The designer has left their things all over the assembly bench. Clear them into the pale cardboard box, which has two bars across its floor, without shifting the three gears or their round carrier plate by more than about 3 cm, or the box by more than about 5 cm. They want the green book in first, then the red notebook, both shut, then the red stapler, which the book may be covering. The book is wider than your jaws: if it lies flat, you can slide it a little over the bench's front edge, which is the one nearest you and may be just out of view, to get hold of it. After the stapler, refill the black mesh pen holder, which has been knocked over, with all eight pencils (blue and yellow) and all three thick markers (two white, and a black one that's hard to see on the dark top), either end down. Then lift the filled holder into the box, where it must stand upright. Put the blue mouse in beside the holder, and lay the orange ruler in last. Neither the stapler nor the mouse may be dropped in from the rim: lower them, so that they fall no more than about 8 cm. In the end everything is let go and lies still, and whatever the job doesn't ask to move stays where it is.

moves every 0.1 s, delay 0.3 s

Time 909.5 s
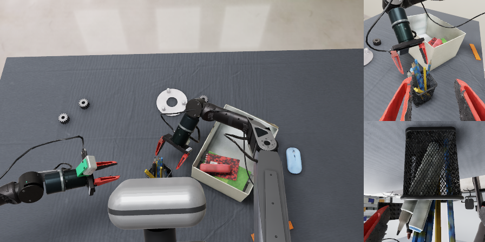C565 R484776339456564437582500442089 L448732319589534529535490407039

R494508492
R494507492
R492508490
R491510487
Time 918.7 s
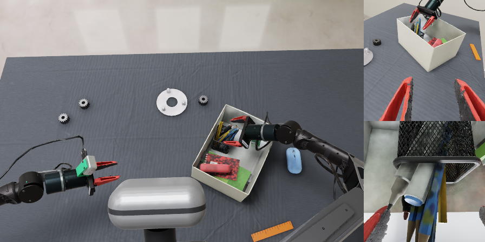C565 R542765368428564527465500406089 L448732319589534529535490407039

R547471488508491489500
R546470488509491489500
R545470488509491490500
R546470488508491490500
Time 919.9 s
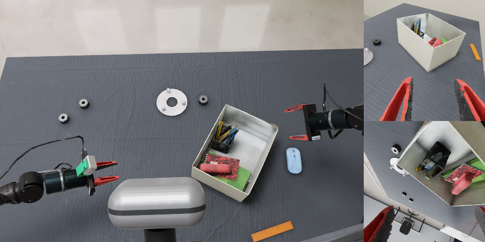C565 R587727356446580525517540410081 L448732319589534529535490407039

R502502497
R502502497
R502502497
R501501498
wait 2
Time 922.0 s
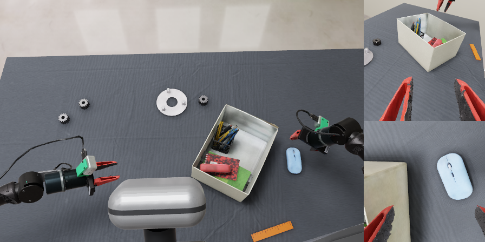C565 R609769353486597520589521460081 L448732319589534529535490407039

R503526492499482492500
R500516495499489496500
R498507500500496499500
R498503502
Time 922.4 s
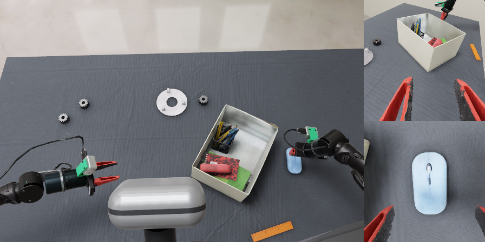C565 R614785348499598517600502493081 L448732319589534529535490407039

R497501503
R497501502
R498501502
R498501502
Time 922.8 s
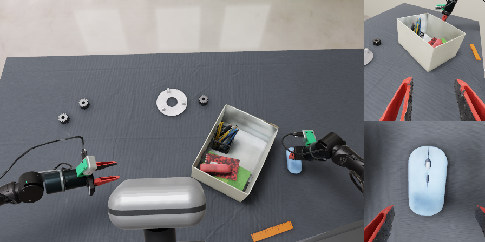C565 R614787347500599517600500499081 L448732319589534529535490407039

R498501502
R499501501
hold
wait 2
R499506501
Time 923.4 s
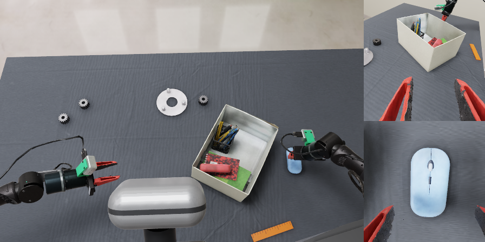C565 R614787347500599517600500499081 L448732319589534529535490407039

R498512501500502500500
R498515500500504500500
R498515500500504500500
R498514500
R499514500
R499515500
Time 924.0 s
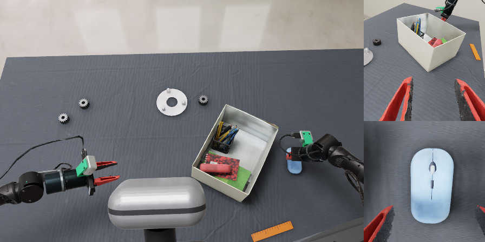C565 R613792348501598518600500497081 L448732319589534529535490407039

R500516500
R500516500
R500516500
R500510500
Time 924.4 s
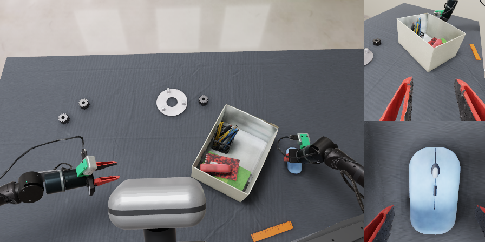C565 R612797348501598518600500496081 L448732319589534529535490407039

R500506500
R501504501
R501504500500501500460
R501502500500501500460
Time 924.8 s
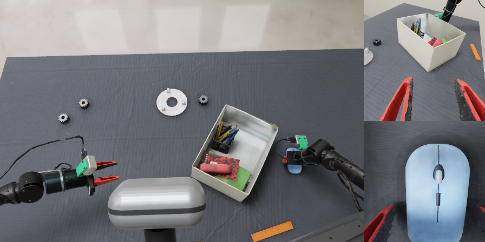C565 R612802348501598517600500496081 L448732319589534529535490407039

R500500500500501500460
R500500500500501500460
R501500500500501500460
R500500500500500500460
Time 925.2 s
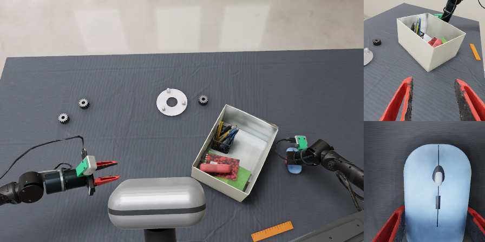C565 R612803348501598517600500496056 L448732319589534529535490407039

R500476500
R500452500
R492442505500505501490
R485447505500509501490
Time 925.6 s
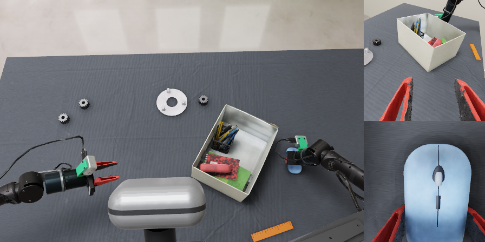C565 R612802347501599517600500495056 L448732319589534529535490407039

R475452506500509501490
R472453507500508502490
R473453507499508502490
R472453508499508502490
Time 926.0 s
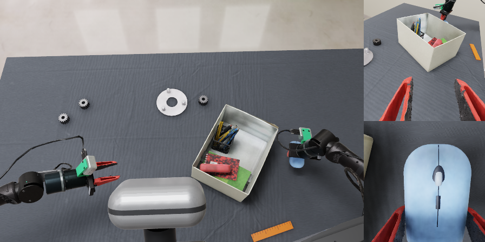C565 R608783348502599516599500487056 L448732319589534529535490407039

R471453508500508502490
R471453508500508502490
R482470505500503501490
R492487503
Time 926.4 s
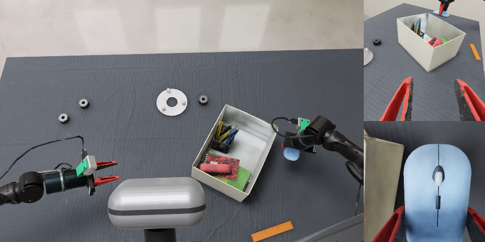C565 R598766350501599513596502473056 L448732319589534529535490407039

R498498499
R499499498
R500500498
R500500498
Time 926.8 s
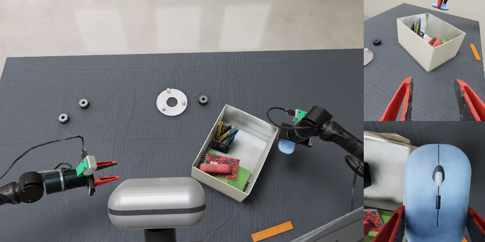C565 R592756352501599514595504468056 L448732319589534529535490407039

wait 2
R497500500500501500490
R487503504500503499490
R474506508500506498490
R461509512500506497490
R453510512500506497490
R450510511501506497490
R453510509502505497490
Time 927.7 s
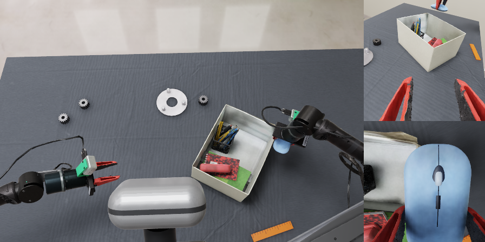C565 R586757353503599513592502460056 L448732319589534529535490407039

R460508506502504498490
R473505503
R487502502
R497501502
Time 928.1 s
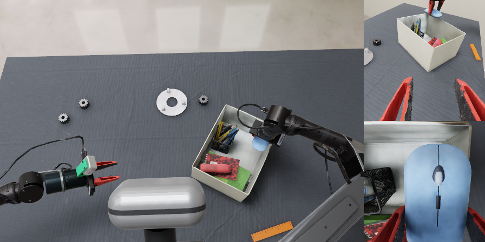C565 R569761356508599514587500450056 L448732319589534529535490407039

hold
hold
hold
R501507501
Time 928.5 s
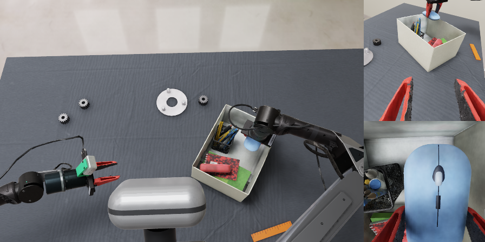C565 R564762356509599514587500450056 L448732319589534529535490407039

R500512500
R499516500
R499516501
R498516501
R498516501
R498511501
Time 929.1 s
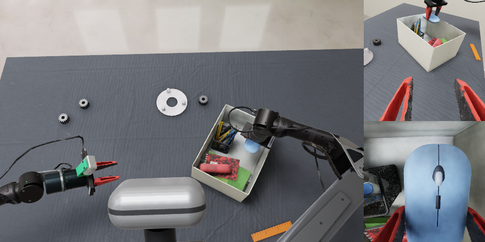C565 R565766356510598514587499450056 L448732319589534529535490407039

R499511501
R499513501
R499516501
R498517500
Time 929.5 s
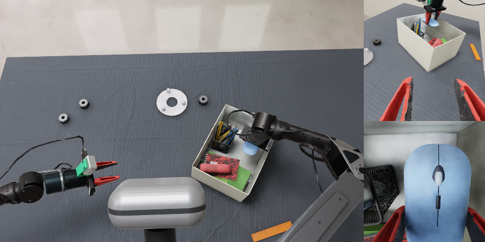C565 R565771356510599514587499450056 L448732319589534529535490407039

R499516501
R498516501
R499511501
R498511501
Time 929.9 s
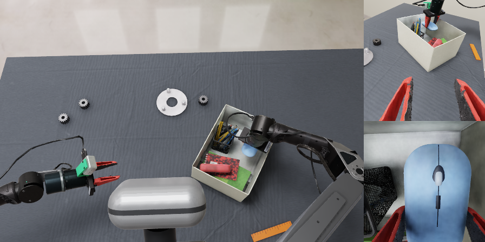C565 R565777356510598514587499450056 L448732319589534529535490407039

R499513502
R499516502
R499516500
R498516501
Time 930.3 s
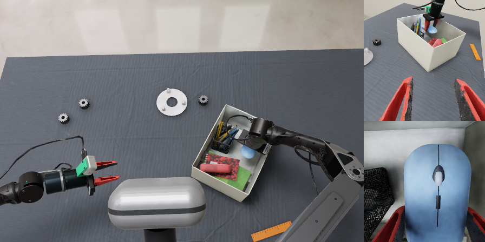C565 R565782356510598514587499450056 L448732319589534529535490407039

R498516501
R498512501
R499511501
R499513501
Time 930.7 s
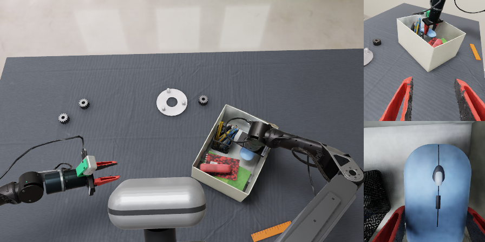C565 R565788356510598514586499450056 L448732319589534529535490407039

R499515501
R498517500
R498516501
R498516501
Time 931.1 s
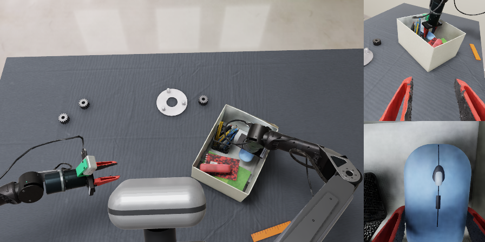C565 R565793356510598514586499450056 L448732319589534529535490407039

R499511501
R498508501
R499506501
R499503502501500501514
